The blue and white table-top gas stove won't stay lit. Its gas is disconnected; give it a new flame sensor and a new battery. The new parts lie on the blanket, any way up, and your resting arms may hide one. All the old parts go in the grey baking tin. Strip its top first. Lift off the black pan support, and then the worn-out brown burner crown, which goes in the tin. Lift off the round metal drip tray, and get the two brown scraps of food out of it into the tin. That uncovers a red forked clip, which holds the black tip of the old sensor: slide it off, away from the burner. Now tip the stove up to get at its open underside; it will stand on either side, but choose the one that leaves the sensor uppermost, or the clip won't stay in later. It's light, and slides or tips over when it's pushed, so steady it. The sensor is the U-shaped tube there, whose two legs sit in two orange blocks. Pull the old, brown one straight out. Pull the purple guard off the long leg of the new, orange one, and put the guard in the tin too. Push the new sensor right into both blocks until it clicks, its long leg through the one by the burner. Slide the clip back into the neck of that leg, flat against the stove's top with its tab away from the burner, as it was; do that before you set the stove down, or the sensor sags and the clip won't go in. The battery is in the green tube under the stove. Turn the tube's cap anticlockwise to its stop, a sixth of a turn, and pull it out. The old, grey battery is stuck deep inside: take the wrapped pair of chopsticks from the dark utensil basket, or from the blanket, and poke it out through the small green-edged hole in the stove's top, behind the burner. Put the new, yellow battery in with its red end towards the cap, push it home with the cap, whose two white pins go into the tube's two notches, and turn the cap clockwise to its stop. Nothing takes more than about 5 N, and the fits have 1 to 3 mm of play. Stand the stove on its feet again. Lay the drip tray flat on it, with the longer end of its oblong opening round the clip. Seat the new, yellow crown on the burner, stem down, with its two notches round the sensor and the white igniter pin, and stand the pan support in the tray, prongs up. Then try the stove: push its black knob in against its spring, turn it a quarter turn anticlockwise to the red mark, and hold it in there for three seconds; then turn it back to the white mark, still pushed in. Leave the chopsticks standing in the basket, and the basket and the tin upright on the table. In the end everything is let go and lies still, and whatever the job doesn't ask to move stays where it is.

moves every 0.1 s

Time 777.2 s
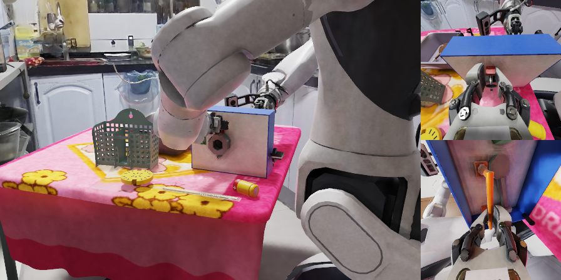C516 R532568515460529413510596528010e614497577 L510563506536519591593502463019e500511381

L501503500
hold
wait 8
R500500500500500500519 L501501500499500500515
R500500500500500500519 L501501500499500500515
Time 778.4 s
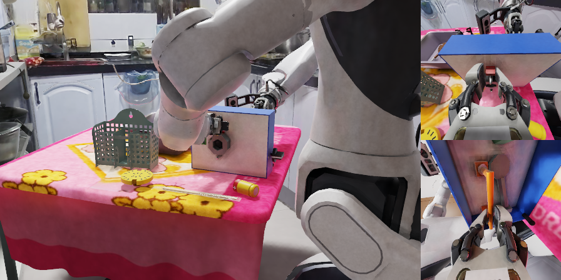C516 R532568515460529413510596528019e614497577 L511564507536519591593501463026e500511381

R500500500500500500515 L501500500500500500513
hold
hold
L498499500
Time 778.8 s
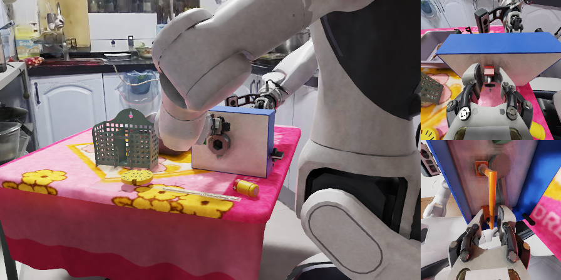C516 R532568515460529413510596528027e614497577 L511564506537519591593501463034e500511381

L498499500
hold
hold
R506496514 L494496487
R511492527 L489494474
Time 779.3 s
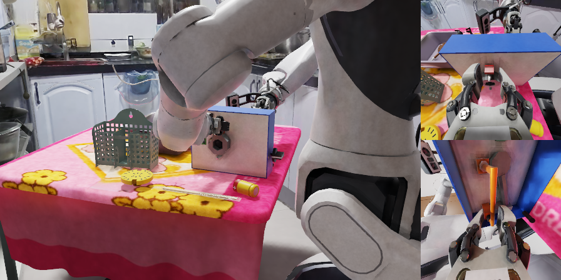C516 R534567518461529412510596527027e615496578 L510563503537518591593501463034e500510379

R508494527 L489496476
R499499523498504497506 L493506485500500500515
R492502524496506493506 L495514488502500500515
R485508521496507491511 L497528494502500499537
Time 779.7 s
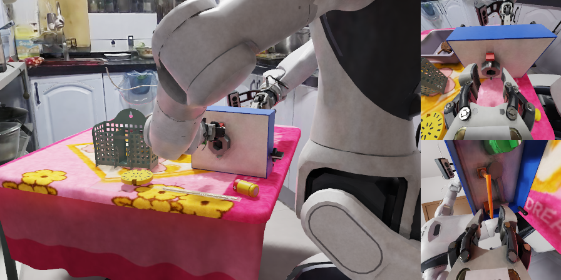C516 R533566528457528414517596522034e617496578 L507566497537517591593502462052e501509376

R480511515496508491509 L501535503502500499530
R482511510496507492505 L503533506501500499517
R481511511495508491509 L500518503
R477512512494509488509 L498505500
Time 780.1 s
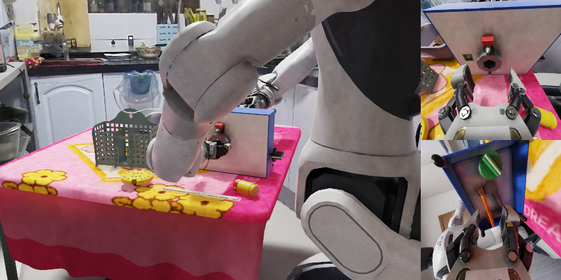C516 R524570533451528417533594512045e611499577 L508576498537515592593501462075e502515381

R479511510494509486509
R482508508495509486505 Le503503499
R486505505495509486500 Le503503499
R488502503495509486500
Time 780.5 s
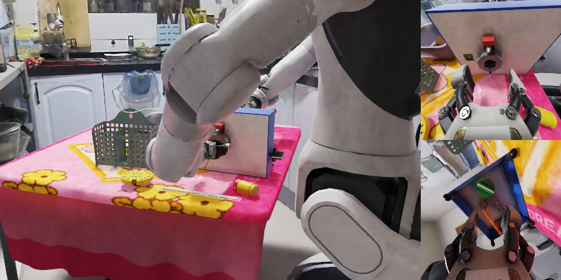C516 R517573536446532422553585498051e607500576 L508576498537515592593502462075e503516381

R491500500495508486500
R492500499495507485500
R492500499495507485500
R492500499496508485500
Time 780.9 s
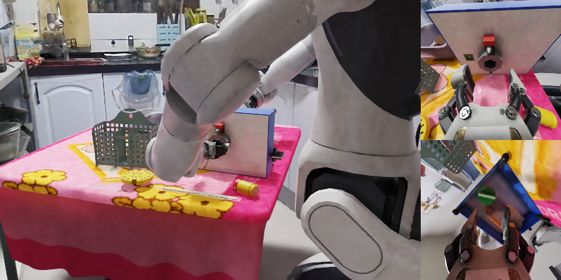C516 R513574537445539426569570485051e607498576 L507576498537515592593502462075e503516381

R494500499496507486506
R495499499496506488506
R495500499497505491500
R495500498497504491500
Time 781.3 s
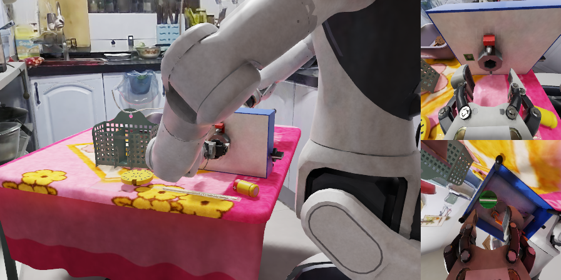C516 R511574536445544429578556474056e606497576 L507576498537515592593502462075e503516381

R494500499497505489500
R494499500497505491500
R497498499499502496500
hold
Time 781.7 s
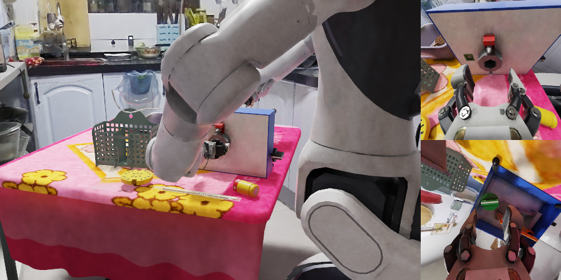C516 R509574536446547430582548469056e605496576 L507576498537515592593502462075e503516381

hold
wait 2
R496503496500500502500 L503502507
R493506493501500503500 L505503512
R494508492501500503500 L505502513
